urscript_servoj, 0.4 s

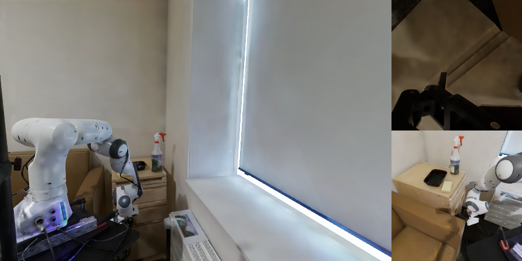R joints 8 94 10 -73 130 158 -133, 535 204 -305, 40 48 -78, -22 88 42, 89. Camera -369 -813 534, 88 46 -13, 46 -88 3
servoj([0.1370, 1.6401, 0.1706, -1.2691, 2.2741, 2.7526, -2.3156])
rq_move(0)

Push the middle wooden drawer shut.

servoj([0.2035, 1.6556, 0.1591, -1.2017, 2.2763, 2.7919, -2.2581])
